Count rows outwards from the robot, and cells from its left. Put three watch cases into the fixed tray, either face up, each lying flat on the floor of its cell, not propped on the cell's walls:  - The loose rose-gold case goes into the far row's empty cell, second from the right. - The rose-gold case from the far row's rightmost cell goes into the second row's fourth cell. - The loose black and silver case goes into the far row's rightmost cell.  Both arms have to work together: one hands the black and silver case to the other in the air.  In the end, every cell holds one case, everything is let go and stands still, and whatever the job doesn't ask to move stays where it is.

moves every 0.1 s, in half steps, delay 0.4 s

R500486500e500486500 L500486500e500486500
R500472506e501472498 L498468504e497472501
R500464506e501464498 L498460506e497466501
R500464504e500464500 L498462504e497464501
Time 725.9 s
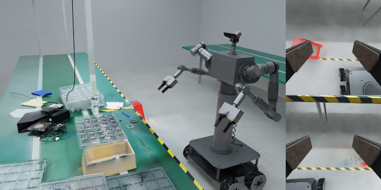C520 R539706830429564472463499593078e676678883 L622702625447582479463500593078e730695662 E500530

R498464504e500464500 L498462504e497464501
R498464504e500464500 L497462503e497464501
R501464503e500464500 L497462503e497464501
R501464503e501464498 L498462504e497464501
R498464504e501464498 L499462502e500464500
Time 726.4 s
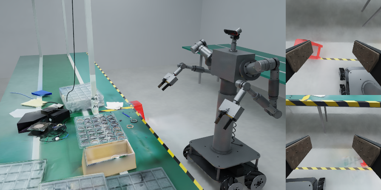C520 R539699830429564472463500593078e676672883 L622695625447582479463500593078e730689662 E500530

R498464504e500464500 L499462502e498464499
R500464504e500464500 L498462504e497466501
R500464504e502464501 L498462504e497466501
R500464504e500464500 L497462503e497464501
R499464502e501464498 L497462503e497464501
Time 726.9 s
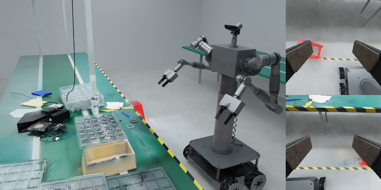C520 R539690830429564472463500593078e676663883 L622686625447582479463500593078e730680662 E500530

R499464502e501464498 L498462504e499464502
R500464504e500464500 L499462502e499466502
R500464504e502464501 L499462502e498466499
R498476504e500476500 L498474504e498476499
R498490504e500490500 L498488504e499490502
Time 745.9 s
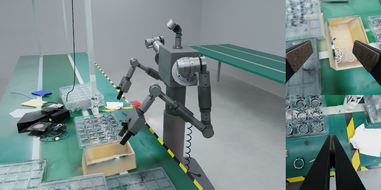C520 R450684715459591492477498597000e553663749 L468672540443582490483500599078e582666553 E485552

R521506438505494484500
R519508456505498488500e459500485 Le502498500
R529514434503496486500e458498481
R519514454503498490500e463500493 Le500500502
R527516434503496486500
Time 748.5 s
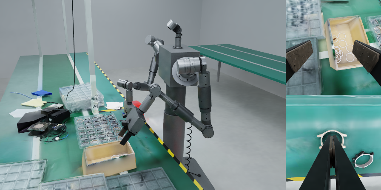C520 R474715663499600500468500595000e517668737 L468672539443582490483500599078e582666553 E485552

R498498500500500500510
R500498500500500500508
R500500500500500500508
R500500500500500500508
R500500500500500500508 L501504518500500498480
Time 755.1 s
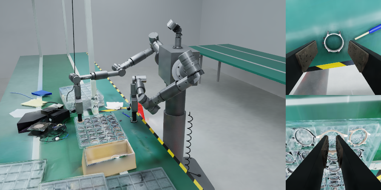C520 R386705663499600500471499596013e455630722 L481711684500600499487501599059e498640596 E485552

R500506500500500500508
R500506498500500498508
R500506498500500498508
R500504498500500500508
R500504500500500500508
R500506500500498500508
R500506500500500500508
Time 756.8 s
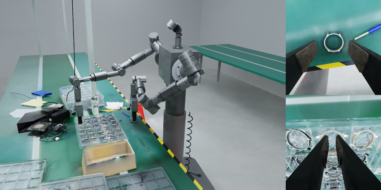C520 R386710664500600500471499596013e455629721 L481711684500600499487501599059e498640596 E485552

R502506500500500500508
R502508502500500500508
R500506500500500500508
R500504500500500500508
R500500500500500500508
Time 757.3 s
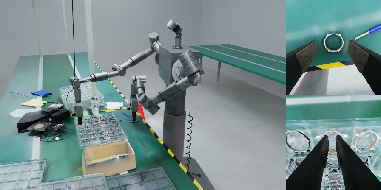C520 R386712663500600500471500596013e456629720 L481711684500600499487501599059e498640596 E485552

R500500500500500500486
R500500500500500500486
hold
hold
hold
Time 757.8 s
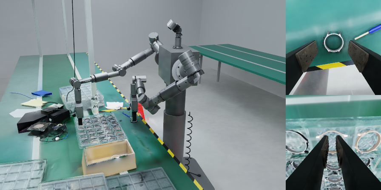C520 R386713663500600500471500596007e456630720 L481711684500600499487501599059e498640596 E485552

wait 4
R500488500
R500474500
R495454510
R492438521
R482454554500496500500
R472476582500494500500
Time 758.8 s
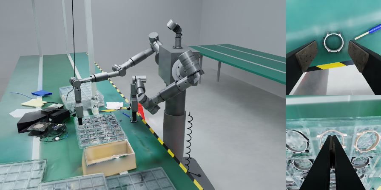C520 R386711663500600500471500596000e456630721 L481711684500600499487501599059e498640596 E485552

R477510572
R483532547
R494530521
R498526506
R500514502
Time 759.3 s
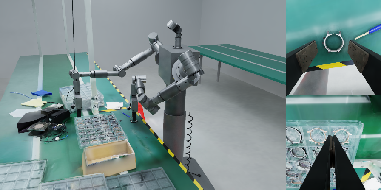C520 R382701675499600500468500595000e455633727 L481711684500600499487501599059e498640596 E485552

hold
hold
hold
hold
R502508498 L498508500
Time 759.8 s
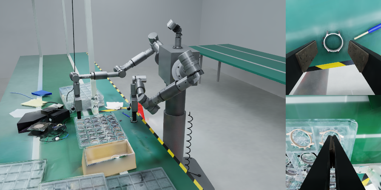C520 R380708680500600500468500595000e456635730 L481711685500600499488501599059e498640596 E485552

R504516496 L496518502502498500500
R504518498 L498520502
R502518500 L500518500e486486497
R500514500 L500512500e480480496
R500510500 L498510498
R500506500 L498506500
R500504500 L500504500
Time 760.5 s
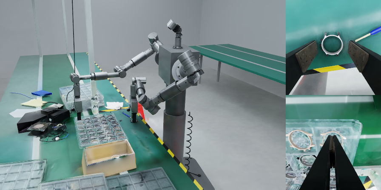C520 R381710679499600500468500595000e456636730 L481714685500600500487500599059e498640596 E485552

R502502500500498500522 L500500500500500500476e490488499
R502500500500498500522 L500500500500500500476e488488499
R500500500500500500510 L496498498500500500491
R500500500500500500508 L500500500500500500492
R500498500500500500508 L500500500500500500492
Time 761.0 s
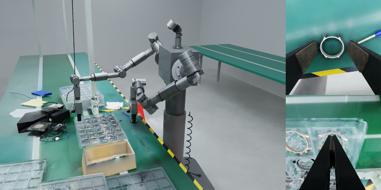C520 R381712679499600500468500595006e456636730 L480716685500600500487500599051e496638596 E485552

R500498500500500500508
R500500500500500500508
R500500500500500500508
R496492500500500500508 L500486500
R494486498500500500508 L500474500
R496478500500500500508 L504464476500504500490
R498468500500500500508 L506458449500508500490
R512448495500500500508 L504468427500526500490e468494426
R521432492500500500508 L508476417500542500490e469494416
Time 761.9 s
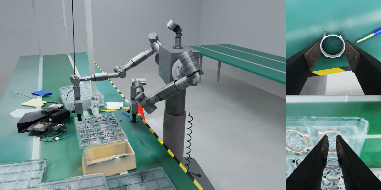C520 R381712679500600500468500595013e456636730 L480715685500600501487499599043e494636594 E485552

R559438479500494500508 L505482413498550500490
R594452466500490500508 L508486419498554500490
R613474461500488500508 L506488421500554502490
R615484461500488500508e571550480 L506488421500556500490
R617496461500488498508e573546478 L506488421500556500490e498496424
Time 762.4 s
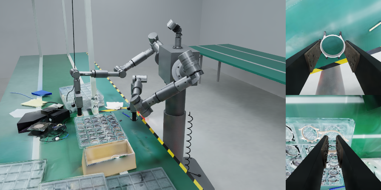C520 R384699678499600500466500594013e458637730 L482706670500600501512499599043e488635579 E485552

R617504459500488498508 L508488423500554500490e502496426
R609516463500488500508 L508488423500550500490
R603526464500490500508 L506488425500548500490
R572540476500496500508 L505488435498538500490
R539550487500500500508 L506490445498528500490
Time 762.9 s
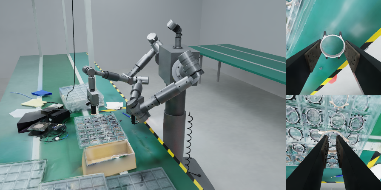C520 R413693668500600500456500590013e474649727 L485702650500600501561499579043e485633560 E485552

R518544497500500498508 L505492459500520500490e511496459
R504530502502500500508 L502494472500510500490e512502471
R502516500500500500508 L501496486
R500504500500500500508 L500498496
R500500500500500500508
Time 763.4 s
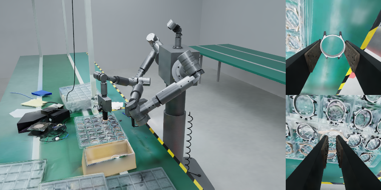C520 R431702661499600499452500588013e487657726 L486699633500600500585500552043e485629544 E485552

R500500500500500500508
R500500500500500500508
R500502500500500500508
R500506500500500500508
R502506502500500500508
R502506502500500498508
R502506500500500498508
R500506500500500500508
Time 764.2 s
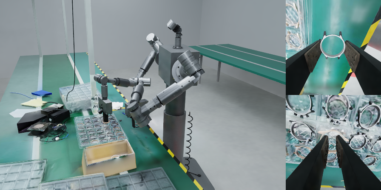C520 R432706661499600500451500587013e488657726 L487699631501600500587499549043e486629541 E485552

R500506500500500500508
R500506500500500500508e491500509
R500506500500500500508e491500511
R498506502500500500508
R500506500500500500508
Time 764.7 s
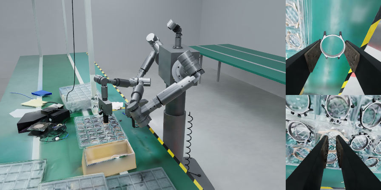C520 R432707661500600500452500587013e489658727 L487699631501600500587499549043e486629541 E485552

R500506500500500500508
R500508500500502500508
R500508500500502500508
R500506500500500500508
R500506500500500500508
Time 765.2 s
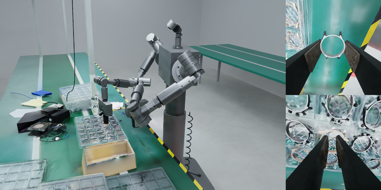C520 R432709661500600499451500587013e488658728 L487699631501600500587499549043e486629541 E485552

R500506500500500500508
R500508502500500500508
R500506502500500500508
R500506500502500500508
R500506500500500500508
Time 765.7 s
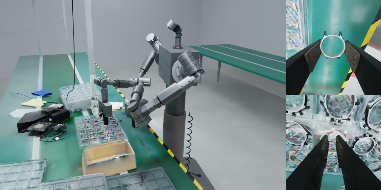C520 R432711661500600499452501587013e488658728 L487699631501600500587499549043e486629541 E485552

R500502500500500500508e493500509
R502502500500500500508e491500509
R500502502500500500486
R500500500500500500486
hold
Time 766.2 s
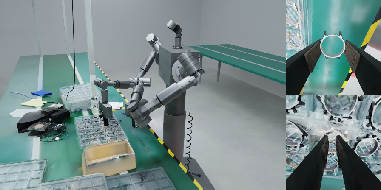C520 R432713661500600500452500587013e488659729 L487699631501600500587499549043e486629541 E485552

hold
hold
hold
hold
hold
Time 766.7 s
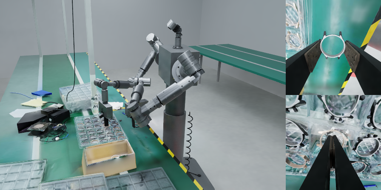C520 R433713661500600500451500587000e487658729 L487699631501600500587499549043e486629539 E485552

hold
R500484500 L494494496506502504490
R500468500 L486490495510502505490
R501440492 L475482490521502508490
R505418486498500500500 L467476489531504512490
R513406465481502493500 L459474483541506515490
R522404446467504487500 L454470482548506518490
R523416442454506484527 L454470478552504520490
R525430442448508480527 L456472478554506520490e641498382
R524442446444508479514 L460474477554506520490e637492404
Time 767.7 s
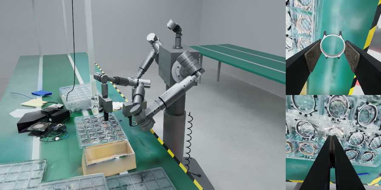C520 R433700660501600497452503588000e486657727 L481694630493598520589497545043e493628525 E485552

R522448448440508477500 L462474477556504519490
R522454452438510475500e549522516 L460474477556504519490
R522458454436510473500e554522520 L475480486545506512490
R510480477463504485500 L472486482531500510490
R510480477463506485500 L469488484525500508490e549542506
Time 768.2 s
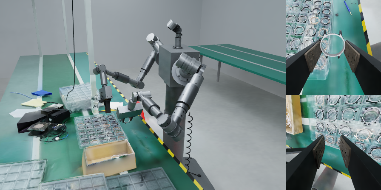C520 R440679644516587453462549578027e492657725 L469686627479573566594495535043e522626496 E485552

R509484481471504488500 L473482488527500508490e588596525
R512480477463506483500e531512516 L473472490543502511490
R513472465446508478500e541512515 L465468487549504514490
R515478467440508475500 L459466485551504512490
R514478471448508478500 L463468489539504511490
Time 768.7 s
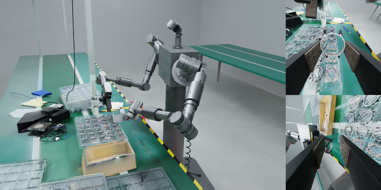C520 R443671634525554420477584550027e503661726 L460680622474543586596498529043e535622490 E485552

R510484475458506481500 L467470491531502508490
R506492477475504488500e505506516 L475478494516502505490e491528535
R506498479490502495500e494512527 L477482494
R503502492 L488490497
L496496500
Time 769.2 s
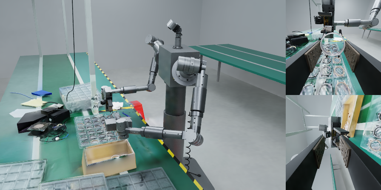C520 R447665626525509404496600508027e513663726 L452674618475506597597499525043e551649507 E485552

hold
hold
R500500496
R500500494
R502500494
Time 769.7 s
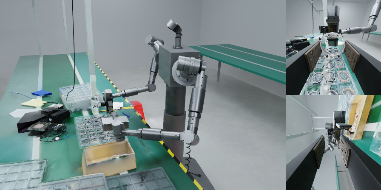C520 R447664623524500403499600500027e514664728 L448671617476500597597500524043e549652511 E485552

R502502494e490508525
R502502494e486510531
R500504496
R502504494
R502502496
R500500496e490506521
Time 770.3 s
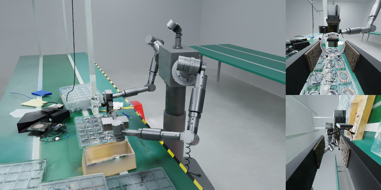C520 R448664621524499403499600499027e513664730 L448671617476500597597500524043e549652511 E485552

R502498494e488506523
R500502496
R502500494
R501498492
R502498494e491504515
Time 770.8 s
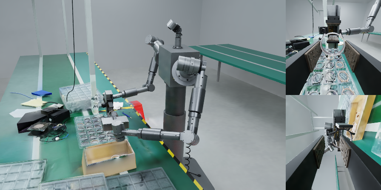C520 R448665620524499403499600499027e512665733 L448671617476500597597500524043e549652511 E485552

R502500496e489504519
R502502496
R500500494
R501500492
R502500494
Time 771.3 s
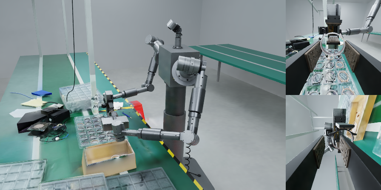C520 R449665618524500403499600499027e510666735 L448671617476500597597500524043e549652511 E485552

R502498494e491502513
R502498494e489504515
R502500494
R502500496
R500500498502500500473
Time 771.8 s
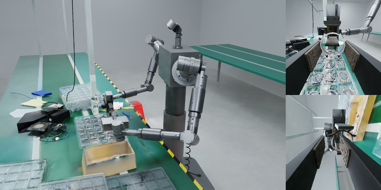C520 R449665617524500403499600499027e509666736 L448671617476500597597500524043e549652511 E485552

R500500500502500500473
R500500500500500500490
R500498500500500500491
R500498500500500500491
hold
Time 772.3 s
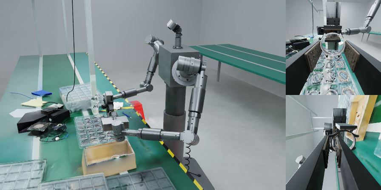C520 R449665616524500403500600500010e508667737 L448671617476501597597500524043e549652511 E485552

hold
hold
hold
L502500500500500500524
L500500500500500500524
L500500500500500500510
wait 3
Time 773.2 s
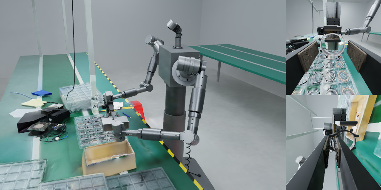C520 R449665616524500403500600500010e508667737 L448671617476501597597500524061e549652511 E485552

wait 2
R497500508504500502491 L501500492
R492502521506500502491 L503500486
R480506528525500508491 L506498471
R470510530541498513491 L509500461
R457514539552496518491 L510500453
R447516546560496519491 L512500447
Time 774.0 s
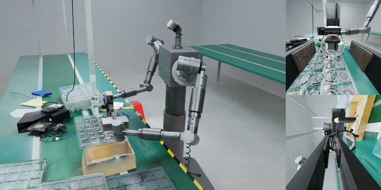C520 R449665617524502403499600502010e506666738 L448671617476500597597500524066e549652510 E485552

R440516551562498521491 L512500453
R438516553562496521491 L509502461e520500498
R434516553560496521491 L506500473e514504503
R432514554558496519491 L505500484
R430518558556496518491 L503500492
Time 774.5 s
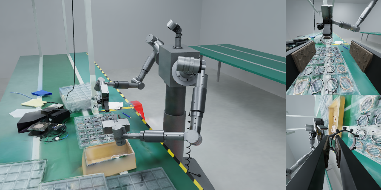C520 R439670627523546414488589544009e489663746 L451670606476500597597500524066e553649507 E485552

R429518560556498518491
R425522562552498518491
R421522563547496516491
R417526569543498513491
R415528569539498513491e473456468
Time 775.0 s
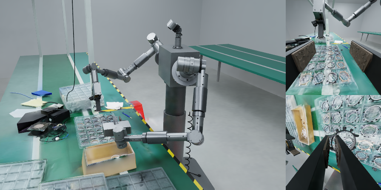C520 R422675642514587452473550582009e462647744 L452671601476500597597500524066e556649506 E485552

R412536573531500510491e484468475
R413544571525500506491
R415554571514500505491
R421560564506500502491
R447568544
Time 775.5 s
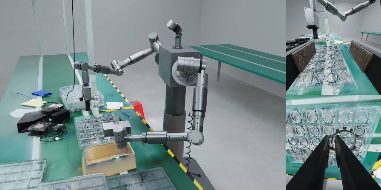C520 R401683660502600491467509594009e450633738 L452671601476500597597500524066e556649506 E485552

R474570522
R492554507e517516487
R500538502e517514485
R504518498
R502504500
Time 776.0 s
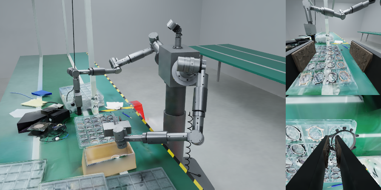C520 R382699676500600500468500595010e447629738 L452671601476500597597500524066e556649506 E485552

hold
hold
R500502500
R500506500
R500506500
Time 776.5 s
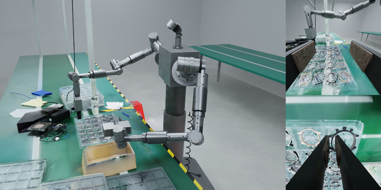C520 R382706676500600500467500595010e449631736 L452671601476500597597500524066e556649506 E485552

R500506500
R498506500
R500506500
R500506500e509508493
R500506500e509508491
R502508498
R500506498
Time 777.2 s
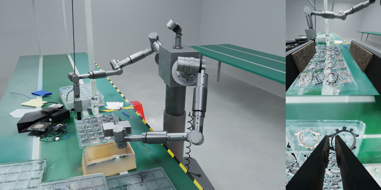C520 R381707676500600500468500595010e450631736 L452671601476500597597500524066e556649506 E485552

R500504500
R500506500
R500508500
R502506500
R502506500
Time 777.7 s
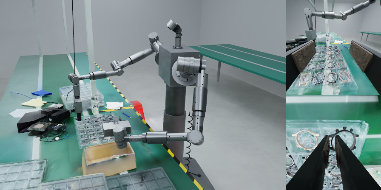C520 R381709676500600500468500595010e451632734 L452671601476500597597500524066e556649506 E485552

R500506500
R498506500
R500506500e509506493
R500506500e511508491
R502506498
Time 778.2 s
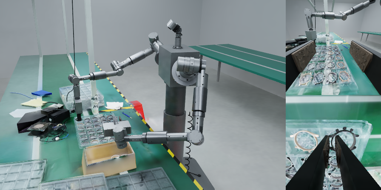C520 R381711676500600500468500595010e451632734 L452671601476500597597500524066e556649506 E485552

R500504498
R500504500
R500502500
R500500500500500502514
R500500500500500502506
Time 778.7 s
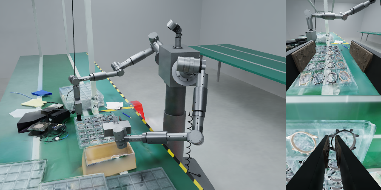C520 R381712676500600500467500595010e452633732 L452671601476500597597500524066e556649506 E485552

hold
hold
hold
hold
hold
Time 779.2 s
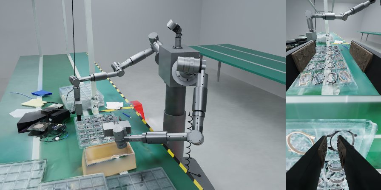C520 R381713676499600501468499595017e453633732 L452671601476500597597500524066e556649506 E485552

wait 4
R500486500
R500474500
R502450498
R506430498498500504500
R531424487493500515540e532550527
R555426480492500523540
R572444476492500523540
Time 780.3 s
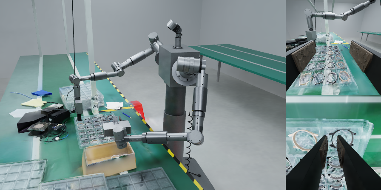C520 R382710676499600501467499594016e453634733 L452671601476500597597500524066e556649506 E485552

R574456474492500523523
R567466479493498519509
R551470484497498512500
R533476487
R523482492
